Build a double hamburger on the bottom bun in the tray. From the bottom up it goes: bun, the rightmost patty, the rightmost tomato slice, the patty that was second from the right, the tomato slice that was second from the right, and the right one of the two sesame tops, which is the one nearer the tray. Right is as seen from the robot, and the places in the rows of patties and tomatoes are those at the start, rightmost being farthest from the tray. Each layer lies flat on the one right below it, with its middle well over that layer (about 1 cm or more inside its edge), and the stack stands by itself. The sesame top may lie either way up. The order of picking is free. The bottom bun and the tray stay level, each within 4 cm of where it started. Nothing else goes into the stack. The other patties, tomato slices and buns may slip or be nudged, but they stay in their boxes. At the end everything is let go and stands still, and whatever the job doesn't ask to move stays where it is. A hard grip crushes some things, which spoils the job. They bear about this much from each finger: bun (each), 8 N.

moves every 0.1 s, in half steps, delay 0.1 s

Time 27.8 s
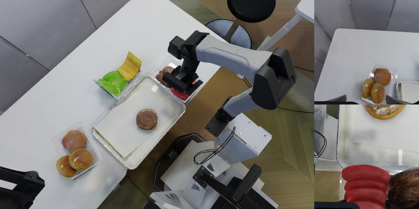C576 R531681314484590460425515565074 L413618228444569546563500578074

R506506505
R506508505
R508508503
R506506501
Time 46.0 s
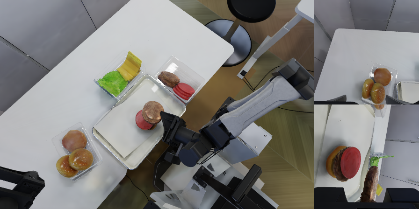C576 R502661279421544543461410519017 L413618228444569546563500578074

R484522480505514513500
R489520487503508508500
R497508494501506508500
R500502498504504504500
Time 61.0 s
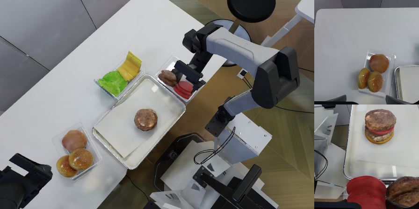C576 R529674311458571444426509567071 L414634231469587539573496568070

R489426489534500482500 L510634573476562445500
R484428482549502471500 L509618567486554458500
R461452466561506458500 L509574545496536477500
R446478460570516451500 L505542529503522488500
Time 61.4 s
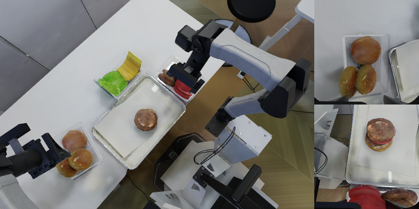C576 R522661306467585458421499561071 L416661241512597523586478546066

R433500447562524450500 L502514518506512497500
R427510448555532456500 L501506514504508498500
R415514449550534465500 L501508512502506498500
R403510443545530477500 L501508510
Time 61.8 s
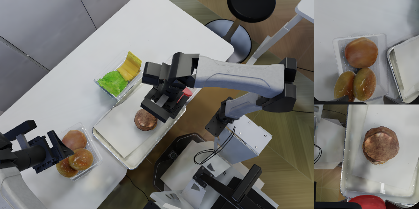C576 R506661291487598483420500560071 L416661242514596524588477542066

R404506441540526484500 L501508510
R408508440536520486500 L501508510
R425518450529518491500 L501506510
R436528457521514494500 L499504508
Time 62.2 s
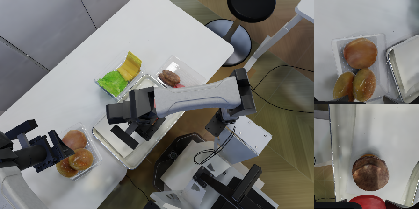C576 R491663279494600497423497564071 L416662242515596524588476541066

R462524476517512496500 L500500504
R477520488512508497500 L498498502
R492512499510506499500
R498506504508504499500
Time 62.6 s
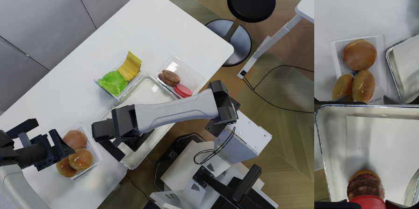C576 R483666273495600502426495567071 L416662243515596524588476540066

R501504506508502497500
R501504506508500497500
R501506506508500497500
R501508506506500497500
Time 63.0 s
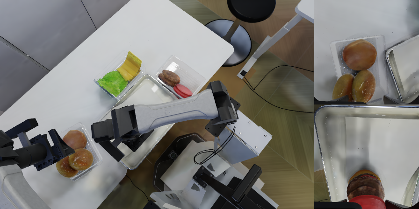C576 R483666274495600502427494568071 L416662243515596524588476540066

R502506504506500497500
R502504502
hold
hold
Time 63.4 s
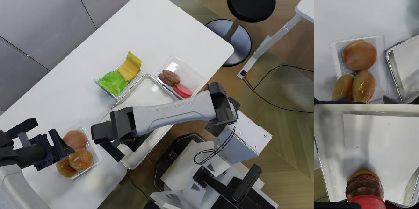C576 R483667274496600505427493567071 L416662243515596524588476540066

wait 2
R498508498498500502500
R496518498496500504500
R498530496496500504500
R504540496496500502500
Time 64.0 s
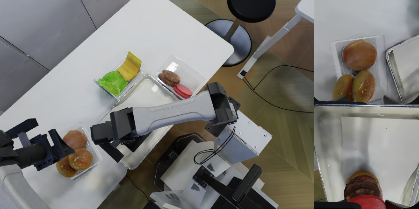C576 R481668274493600505427492568071 L416662243515596524588476540066

R512530497 L500504502500502500500
R512518497 L502510504500506500500
R510506497496500502514 L503520508500514500500
R508502497 L503530512500522500500
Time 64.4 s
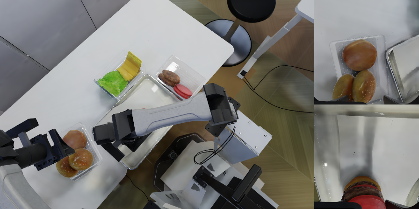C576 R481673274494600505427492568072 L416663243515596524589476539066

R508498497 L507538513500524498500
R509496495 L509540513500524498500
R505496490 L513542507498518498500
R501496488 L518546504496512496500
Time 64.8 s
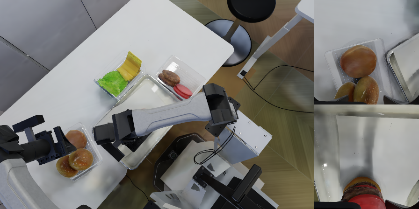C576 R481674274493600505427492568072 L415667247516596524593477529066

R498494486 L520548500495506493500
R494492483 L520546500495504493500
R494490485 L521542496496502496500
R493490487 L521540494496502496500
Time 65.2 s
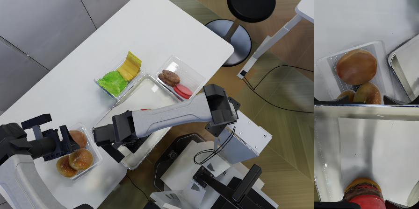C576 R481673272493600505427491568072 L416673248516596524594477526066

R497484492 L521530490495500493500
R497476494 L517516492
R504456502 L519508496500504496495
R511442511 L523506494501506494495
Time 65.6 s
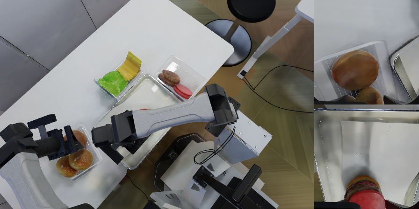C576 R481669272492600505427491568072 L417677248518596523594477525064

R523440529496502502500 L529502495503510492495
R530440541493504507500 L530498497505512492495
R531444546493506509500 L530496497505512492495
R546446555491510511500 L532490497505512492500
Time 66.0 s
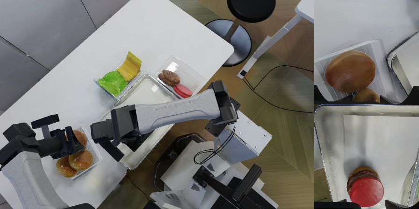C576 R484662275493600505429492569072 L419679248521595523594474522052

R556456558489514511500 L534488498507512493500
R554468556489514509500 L535488496505512494500
R550468558489516513500 L530486487505512492500
R552470558489516513500 L522482482507512493500
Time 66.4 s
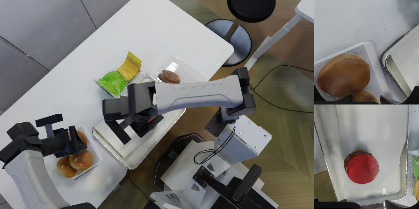C576 R492655285489599502436491577072 L422679249525594524594470516054

R551472554489514513500 L516480480507512495500
R545472549489514513500 L517480476507510495500
R540476538491510511500 L513480473506508497500
R535482534491508509500 L511480473504504496500
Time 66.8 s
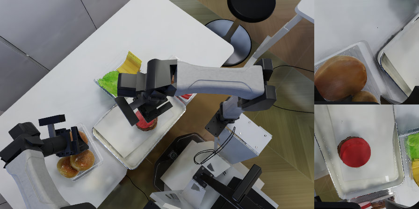C576 R500651294483599500446491584072 L423680249529592524594468509054

R531486527491506509500 L507478473
R528488523493504507500 L505478472504502498500
R521490514493502507500 L505476472
R517492512495500506500 L505476472
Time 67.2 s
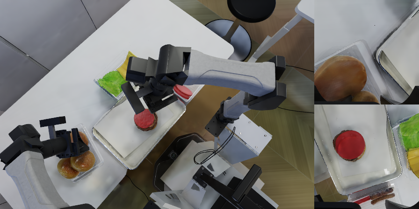C576 R504649299480598499452491587072 L423680248532592525594466506054

R519494510495500506500 L507476475
R519494512495500506500 L507476473
R519492512495500506500 L505478472
R519490514495500506500 L505478472
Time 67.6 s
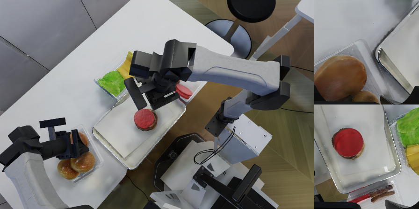C576 R505648301478598498454492588072 L424680247532591525594466505054

R517492510 L505478474
R515494506 L505478476
R512496499 L504478478
R512498499 L504478480
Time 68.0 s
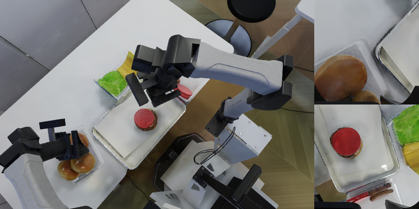C576 R506647303477597497455492589072 L424680246532591525594465505054

R512498499 L501480486
R512496499 L503488492
R510496499 L505496494
R506498501 L502502496
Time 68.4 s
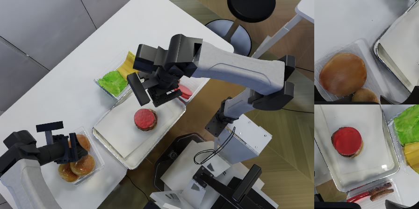C576 R507647303476597496454492589072 L424677244531591526594467506054

R504502500
hold
hold
hold
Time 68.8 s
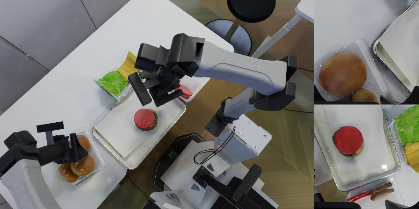C576 R507647303476597496453493588072 L424677244531591526594466506054

hold
L496500500494504499500
L490498497488508499500
L480502496486512502506
L470518499483516504506
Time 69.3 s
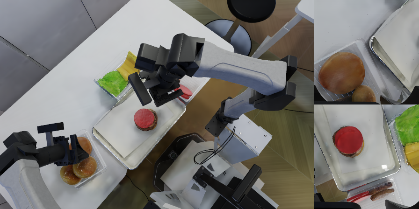C576 R508647303476597496453493588072 L425674242534591522593464506055

L477534493479516504500
L480540496481516504500
L488538499487512505500
L494532499491510505500
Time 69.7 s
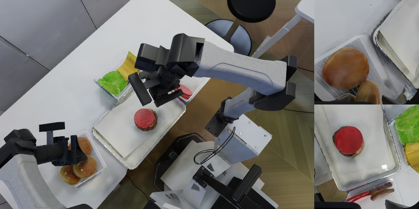C576 R508647303476597496453493588072 L423676239535593513593464504060

L500530502494508503500
L506530503494506501500
L505524507496506502500
L505516509498506502500
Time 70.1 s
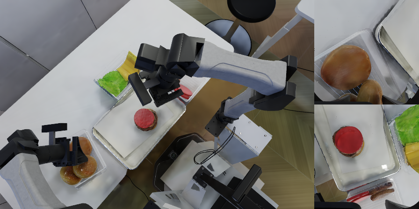C576 R508647303476597496453493588072 L423678238535593510593464503060

L507510513498504504500
L508504515498504504500
L512500517500504504500
L514496518
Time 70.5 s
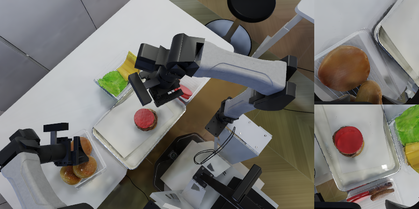C576 R508647303476597496453493588072 L424678238536593509593464503060

L514492516
L516488516
L510488515
L509490513
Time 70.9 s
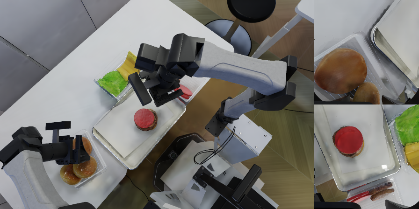C576 R508647303476597496453493588072 L426678239536593509593464502060

L507492511
L505494511
L505494511
L505494511
L503494508
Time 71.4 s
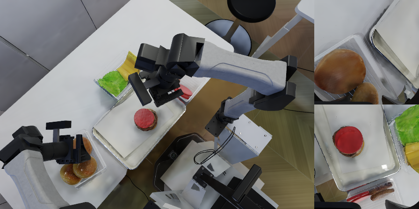C576 R508647303476597496453493588072 L426678239535593509593464502060

L501496506
L498498504
hold
hold
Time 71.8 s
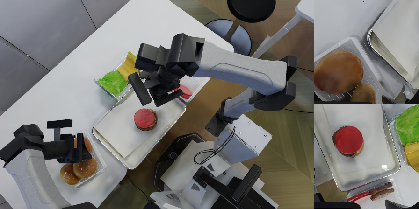C576 R508647303476597496453493588072 L427677240535593508594465502060

hold
L502500500
L506498499
L507498495500500500495
L505500488500500500495
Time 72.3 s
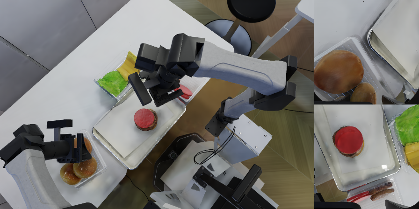C576 R508647303476597496453493588072 L427676240534594509594466502058

L504504484
L504506480
L502508482
L502506482
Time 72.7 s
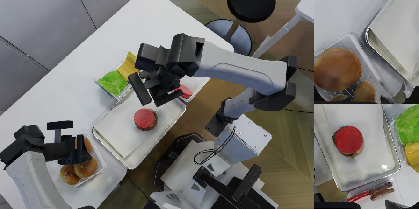C576 R508647303476597496453493588072 L428676239534594509594466501054

L500506482
L498506484
L495506487
L493506489
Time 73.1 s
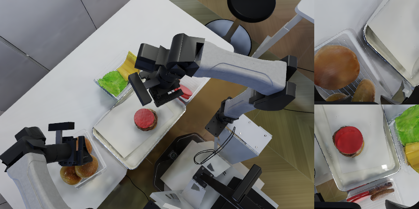C576 R508647303476597496453493588072 L429676238534594508594466502054

L493506489
L493506489
L493506489
L495506491
L496504496
hold
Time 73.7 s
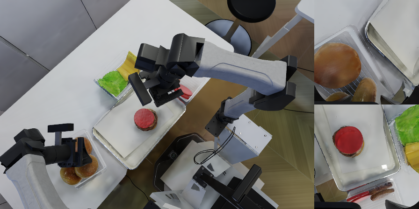C576 R508647303476597496453493588072 L428676237534594508594466502054

hold
hold
L500506500500500498496
L502512500
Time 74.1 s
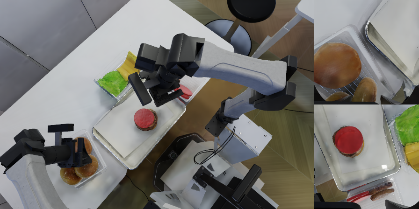C576 R508647303476597496453493588072 L428676236534594508594466501053

L508504501500500500495
L514492501500500500495
L522480502500500500495
L530476503500500500495
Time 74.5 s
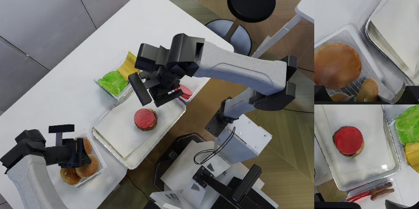C576 R508647303476597496453493588072 L428677236534594508594466501043

L526482505500500500495
L521490506498500498495
L517496506496498496495
L516498504496498496495
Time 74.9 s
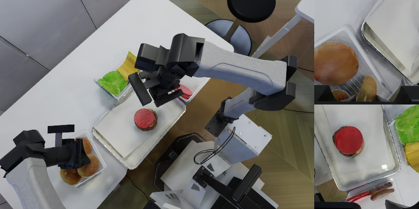C576 R508647303476597496453493588072 L430674236532594510595468500035

L516498504496498496495
L513496505498500498495
L512496505498500498495
L510496505498500498495
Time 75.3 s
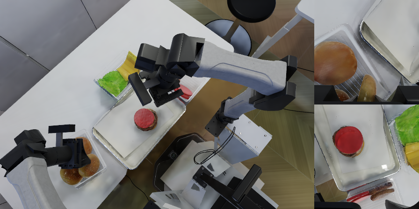C576 R508647303476597496453493588072 L431674236533594509594467500029

L504496504500498498495
L500498504
L499498506
L499498506
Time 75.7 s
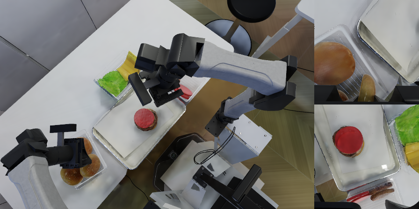C576 R508647303476597496453493588072 L432674236534594508594466501027

L497498506
L497498506
L498498504
L498500504
hold
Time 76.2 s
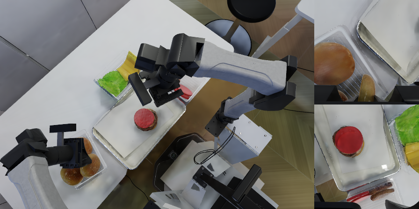C576 R508647303476597496453493588072 L432674236534594509594466501027

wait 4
L496488500502500500500
L496476500506498501500
L496444502518494504500
L496418500527490507500
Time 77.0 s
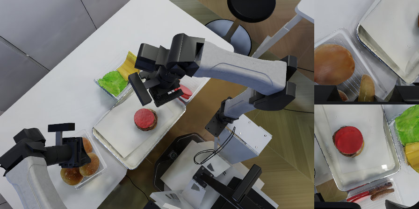C576 R508647303476597496453493588072 L432672237534593511594466501027

L501398506538482502500
L509394513543476496500
L533426530537470472500
L556456540530466449500
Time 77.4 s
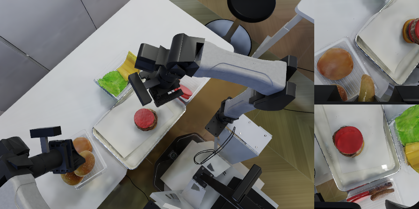C576 R508647303476597496453493588072 L432658239531590530594466503027

L571478552527462434500
L579486555530458429500
L585492553530454425500
L589478550530452423500
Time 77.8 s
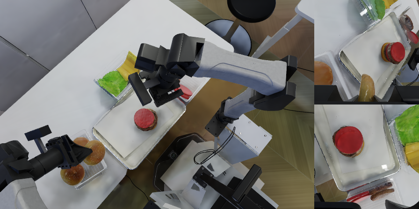C576 R508647303476597496453493588072 L440657248546572551581442510027

L592468546528454425500
L598468545522458424500
L606480541512466425500
L617494539500476426500
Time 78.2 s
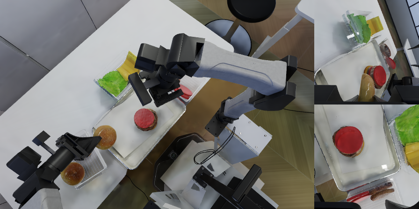C576 R508647303476597496453493588072 L449656260546544577563422507027

L617508535489480428500
L607520534485480432500
L597528534482478438500
L585534535480476444500
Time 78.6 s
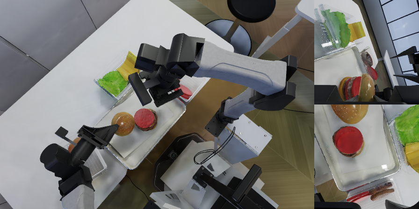C576 R508647303476597496453493588072 L465655270549522584544410498027

L559536528479478453500
L538542524476480461500
L515546512475482471500
L504542504480486480500
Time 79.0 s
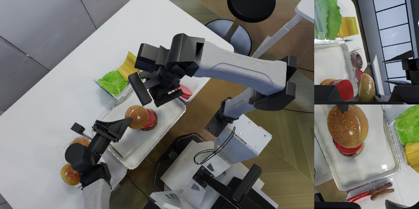C576 R508647303476597496453493588072 L475655276547515587528404501027

L500536498485490488500
L500536496487492493500
L503536494489494493500
L503536494488496495500
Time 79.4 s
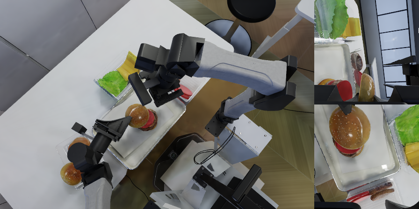C576 R508647303476597496453493588072 L475655276545515588523403505027

L503530494490496495500
L502516498
L502508498
hold
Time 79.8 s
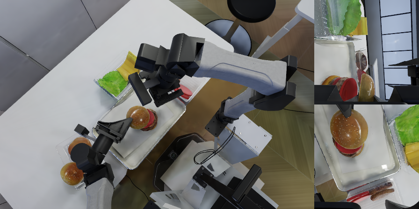C576 R508647303476597496453493588072 L476659276543518588521403510027

hold
hold
L512504501
L522506502
L538510506
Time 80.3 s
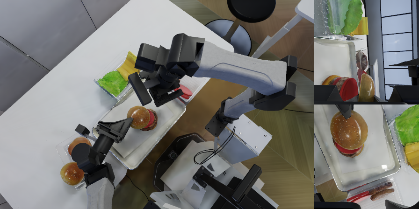C576 R508647303476597496453493588072 L477660276544518588520403510027

L545512511
L533514512
L517514510
L501508506500496500504
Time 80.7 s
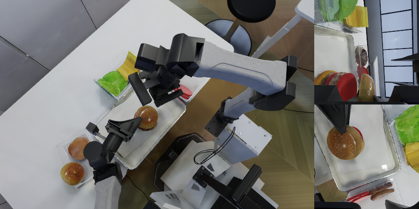C576 R508647303476597496453493588072 L484662277545518587521403510027

L498500504
L500492504502498500515
L502490504502500502512
L504486504502500504519
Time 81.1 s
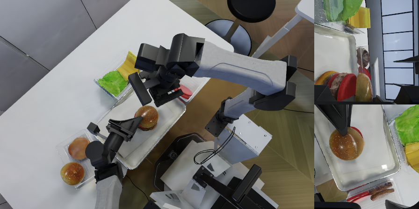C576 R508647303476597496453493588072 L484663277544519588520403511041

L504484504501500508512
L505478507500500520511
L507474511499502530500
L509470513504504539500
